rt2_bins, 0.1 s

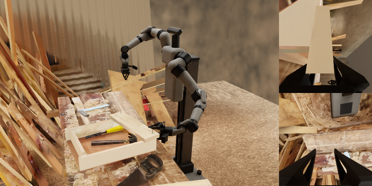R 261 -395 174, 1 0 -100, 14 99 0, 51. L 377 455 98, 90 -43 1, -1 1 100, 43. Camera 927 1757 852, -33 -88 -34, -94 35 0

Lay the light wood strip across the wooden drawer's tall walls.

0 128 128 128 128 128 128 107 116 133 128 128 128 128 129
